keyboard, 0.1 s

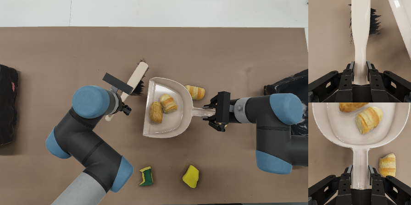R 211 723 72, -42 90 5, 12 0 99, 28. L -117 736 108, 7 99 13, 87 0 -50, 21. Camera 874, 2 99 15, 100 -2 0

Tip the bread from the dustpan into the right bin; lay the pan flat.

R> d23 f1 s14 e2 x28 L> d21 w11 e5 x21
